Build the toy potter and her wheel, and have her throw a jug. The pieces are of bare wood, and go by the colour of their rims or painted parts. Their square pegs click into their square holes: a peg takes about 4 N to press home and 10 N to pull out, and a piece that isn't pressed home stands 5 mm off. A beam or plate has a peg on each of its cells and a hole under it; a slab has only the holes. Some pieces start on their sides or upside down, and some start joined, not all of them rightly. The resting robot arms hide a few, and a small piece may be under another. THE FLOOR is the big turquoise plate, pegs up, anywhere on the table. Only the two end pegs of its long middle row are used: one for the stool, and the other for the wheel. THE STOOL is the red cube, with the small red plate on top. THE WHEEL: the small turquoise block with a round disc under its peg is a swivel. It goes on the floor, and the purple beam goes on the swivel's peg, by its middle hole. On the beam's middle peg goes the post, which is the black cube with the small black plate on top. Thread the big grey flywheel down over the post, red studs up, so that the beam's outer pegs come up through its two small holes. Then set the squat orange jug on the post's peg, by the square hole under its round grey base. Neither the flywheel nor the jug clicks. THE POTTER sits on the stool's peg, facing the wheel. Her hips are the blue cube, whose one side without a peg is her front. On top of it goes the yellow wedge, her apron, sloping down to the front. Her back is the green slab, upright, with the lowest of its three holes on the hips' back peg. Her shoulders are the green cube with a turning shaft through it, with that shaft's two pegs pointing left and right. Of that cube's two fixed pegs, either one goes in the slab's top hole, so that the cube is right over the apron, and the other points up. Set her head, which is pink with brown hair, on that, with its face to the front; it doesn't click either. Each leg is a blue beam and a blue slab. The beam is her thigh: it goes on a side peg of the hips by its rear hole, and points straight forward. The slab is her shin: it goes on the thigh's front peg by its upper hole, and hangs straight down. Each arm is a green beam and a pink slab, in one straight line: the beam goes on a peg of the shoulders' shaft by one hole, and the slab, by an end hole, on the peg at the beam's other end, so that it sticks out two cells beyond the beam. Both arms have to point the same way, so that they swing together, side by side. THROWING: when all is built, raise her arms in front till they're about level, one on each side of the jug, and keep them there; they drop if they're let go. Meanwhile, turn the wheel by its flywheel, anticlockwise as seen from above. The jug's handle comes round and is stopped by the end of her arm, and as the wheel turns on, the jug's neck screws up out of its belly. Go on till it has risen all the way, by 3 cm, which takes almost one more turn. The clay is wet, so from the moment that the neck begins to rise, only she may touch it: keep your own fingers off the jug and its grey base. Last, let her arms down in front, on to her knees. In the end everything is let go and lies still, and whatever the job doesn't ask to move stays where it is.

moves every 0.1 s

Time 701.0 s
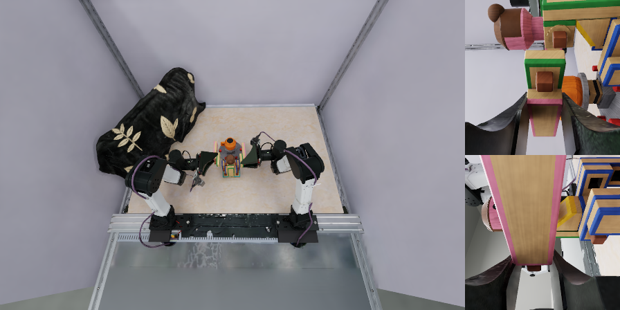C561 R499707353400498494498600498031 L471704362600499501501600506031

R489502503502505501490 L509514497495497500490
R492502502502504501490 L508514496495498501490
R494502501502502501490 L508514494494499501490
R495503499 L508514493494500501490
R496503499 L507515493494501501490
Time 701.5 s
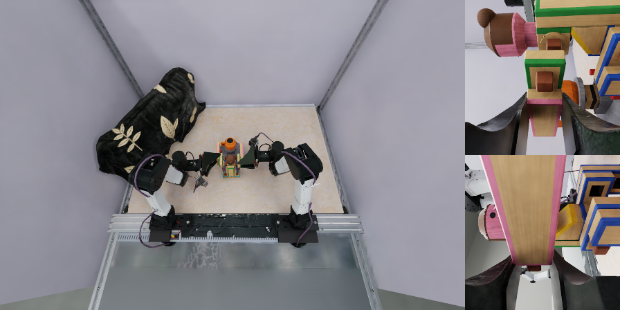C561 R496707352400498497498600498031 L474706362600499503501600504031

R497503499 L505514494494500501490
R497503500 L504512494495500501490
R498503501 L503509494496500500490
R499503501 L503509494496500500490
R499504501 L502509495496500500490
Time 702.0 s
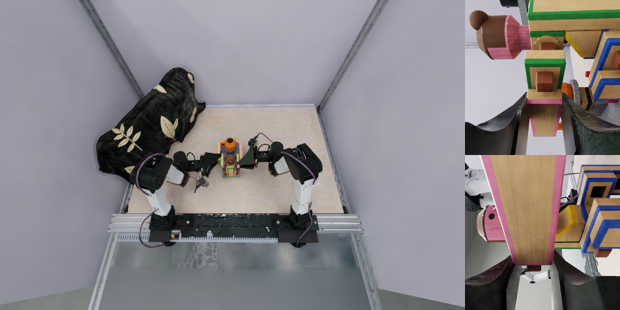C561 R495707352400498498498600498031 L475707362600499503501600503031

R500504501 L502508494496500500490
R500503501 L502507494496500500490
R500503501 L502508494496500501490
R500504501 L502508494496501501490
R500504501 L502509493496501501490
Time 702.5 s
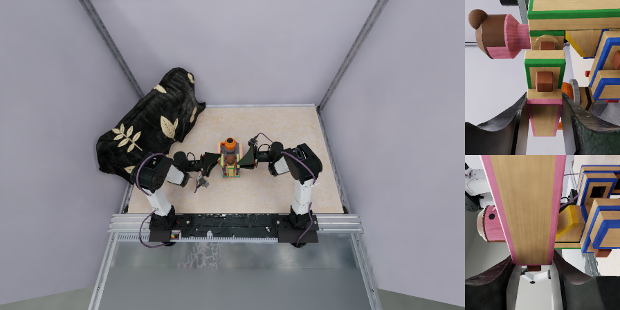C561 R495707352400498498498600498031 L475707362600499503501600502031

R500504501 L502508493496501501490
R500504501 L502508494497500500490
R500504501 L502507494497500500490
R500504501 L502507494497500500490
R499504501 L502508493496501501490
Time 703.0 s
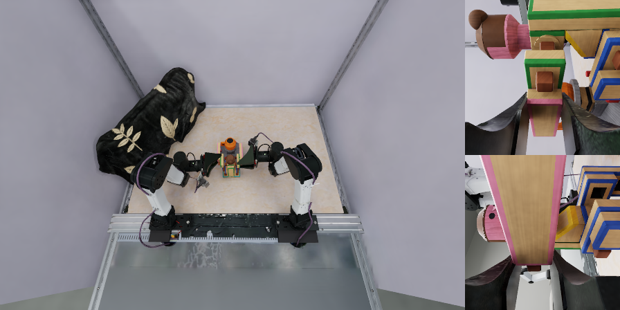C561 R495707352400497498497600499031 L475707362600499503501600503031

R500503500 L501508493496501501490
R500501501 L501508493496501501490
L501508494496501501490
L501507494496500501490
L501507494497500500490
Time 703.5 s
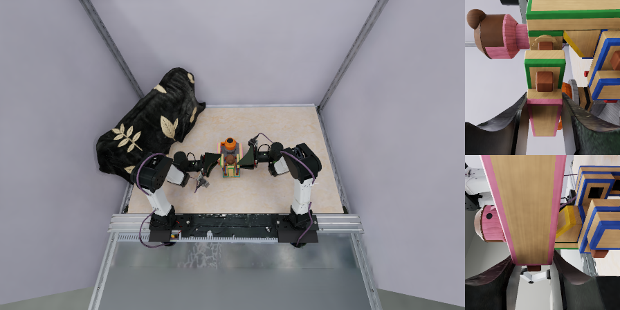C561 R495708352400498498498600499031 L475707362600499503501600502031

L501507494497500500490
L501506494
L501507494496501501490
L501508494496501501490
L501508494496501501490
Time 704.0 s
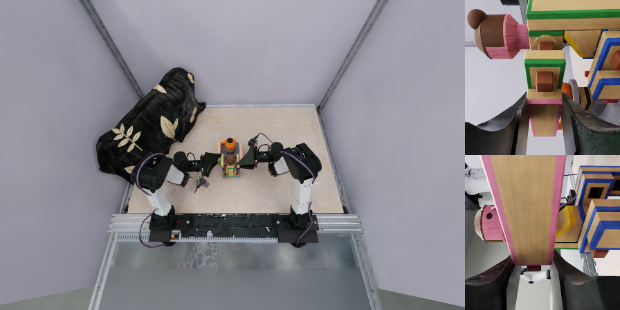C561 R495708352400498498498600499031 L475707362600499503501600502031

L501507494497500500490
L501507494497500500490
L501507493497501500490
L502508491496502501490
L502509490495503501490
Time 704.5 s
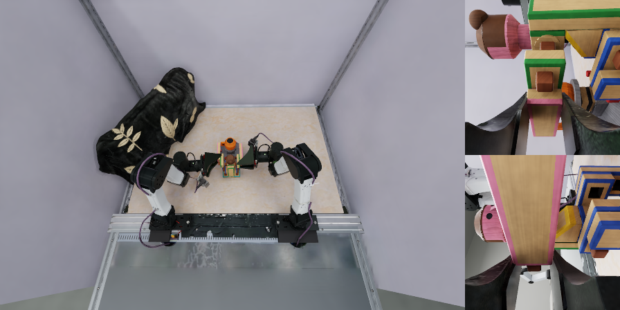C561 R495708352400498498498600499031 L475707362600499503501600503031

L502510489495503501490
L502509489495503501490
L502509489495503501490
L502509489495503501490
L502509489495503501490
L502509490496503501490
L502508490496503501490
L502508490496503501490
L502508490496503501490
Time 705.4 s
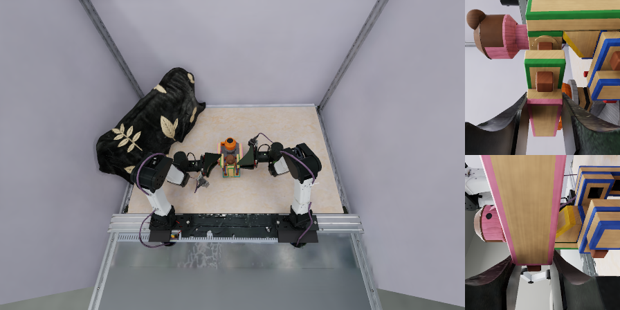C561 R495708352400498498498600499031 L475708362600499503501600502031

L502508490496503501490
L502507490497503500490
L502507490497503500490
L502506490497503500490
L502507490496503501490
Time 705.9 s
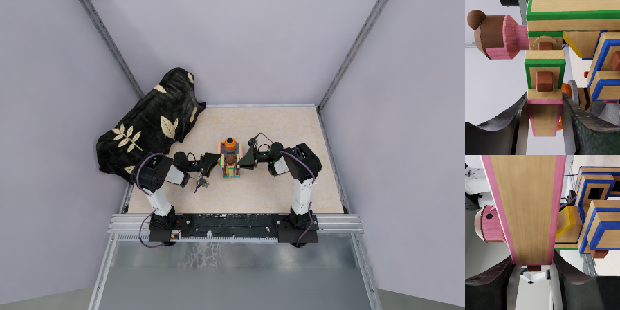C561 R495708352400497498497600500031 L475707362600499503501600502031

L502508490496503501490
L502508490496503501490
L502507490497503500490
L502506490497503500490
L502506490497503500490
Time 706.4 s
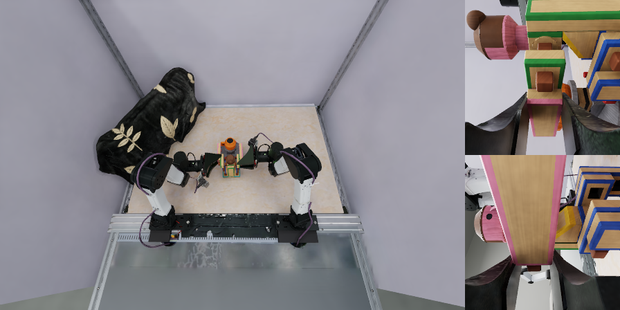C561 R495708352400498498498600499031 L475708362600499503501600502031

L502507490496502500490
L502507491496502501490
L502508490496502501490
L502508490496502501490
L502507491497502500490
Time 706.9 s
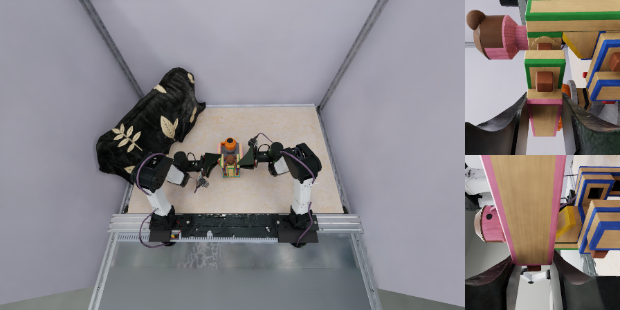C561 R495708352400498498498600499031 L475708362600499503501600501031

L502507491497502500490
L502507491497502500490
L502508491496502501490
L502508490496502501490
L501508491496502501490
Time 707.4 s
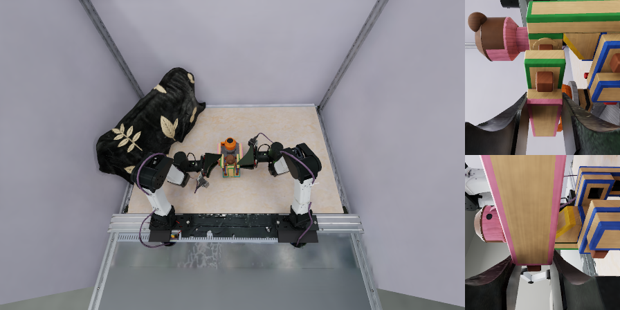C561 R495708352400498498498600499031 L475707361600499503501600502031

L501508492496502501490
L501507492496502501490
L501507492496502501490
L501508492496502501490
L501508491496503501490
L501508490496503501490
L501508490496503501490
L501508491496503501490
L501508491496503501490
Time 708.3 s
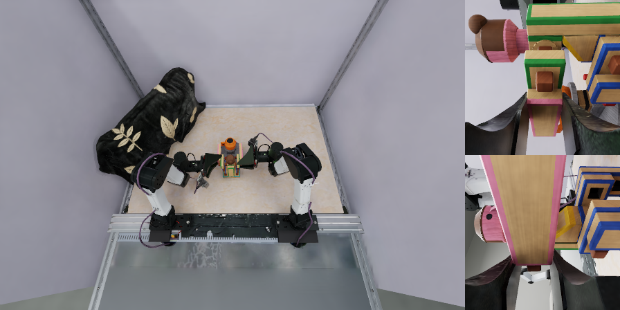C561 R495708352400498498498600499031 L475708361600499502501600502031

L501508491496502501490
L501508492496502501490
L501508492496502501490
L501508492496502501490
L501508492496502501490
L501508492496502501490
L501508492496502501490
L501507493496502501490
L501506495497502501490
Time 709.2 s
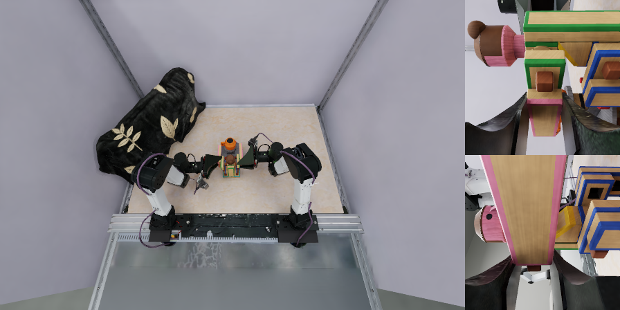C561 R495708352400498498498600499031 L475709359600500500500600500031

L500504498
L500503499
L500502499
hold
hold
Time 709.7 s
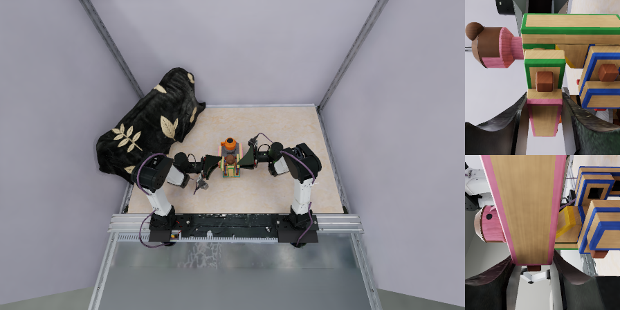C561 R495708352400498498498600499031 L475709359600500499500600498031

hold
L500500501
L500499503
L500497505
L500494507
L500493508
